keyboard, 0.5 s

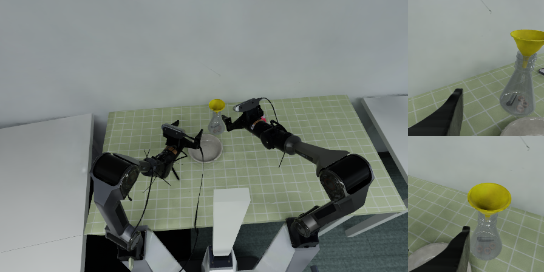R 105 724 603, -43 42 80, 88 1 47, 100. L -81 776 571, 42 16 90, 91 2 -42, 100. Camera 930, -2 82 56, 100 3 0

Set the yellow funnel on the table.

R> a11 f9 w5 q1 L> d36 f44 w2 k1 e4
